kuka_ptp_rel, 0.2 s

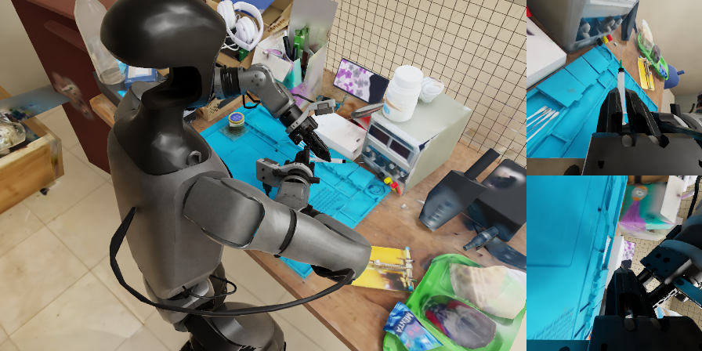R joints -56 -40 90 -27 -32 53 -6, 299 27 63, 74 62 -27, 15 24 96, 0. L joints -64 43 -44 12 -91 55 -7, 323 -21 76, 21 -82 -53, -62 -53 58, 9. Camera -145 -408 688, 40 53 -75, 79 -61 0

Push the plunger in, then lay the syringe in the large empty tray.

R: PTP_REL {A1 0.03, A2 0.33, A3 0.15, A4 -0.47, A5 0.03, A6 -0.04, A7 0.21}
L: PTP_REL {A1 -0.38, A2 -0.33, A3 0.63, A4 0.40, A5 0.03, A6 0.74, A7 0.01}
L: GRIP(0.0)
